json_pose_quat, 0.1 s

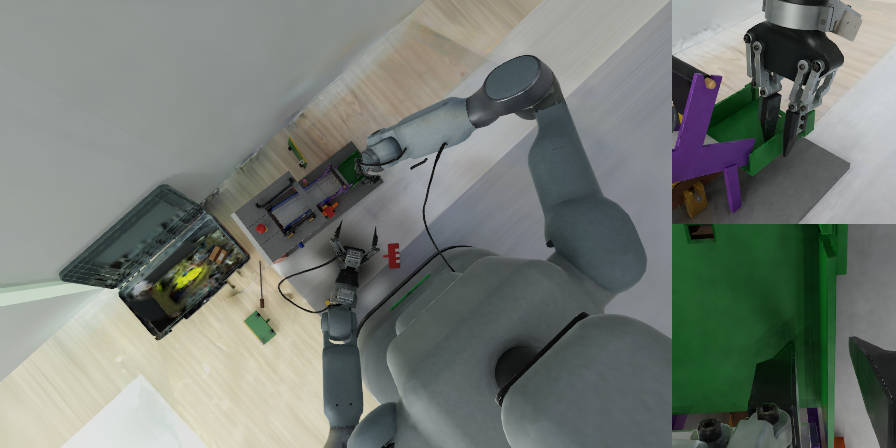R 401 -149 65, 2 19 -98, -100 7 0, 24. L 294 -28 229, 57 -79 -23, -81 -58 1, 100. Camera 294 68 1283, 4 -4 -100, -68 -74 0
{"right": {"position": [0.401, -0.149, 0.065], "rotation": [0.071, -0.679, 0.728, 0.063], "gripper": 0.024}, "left": {"position": [0.294, -0.028, 0.229], "rotation": [0.286, 0.698, -0.357, 0.551], "gripper": 0.100}}

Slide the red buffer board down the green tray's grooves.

{"right": {"position": [0.401, -0.151, 0.069], "gripper": 0.025}, "left": {"position": [0.294, -0.029, 0.228], "rotation": [0.291, 0.702, -0.356, 0.544]}}
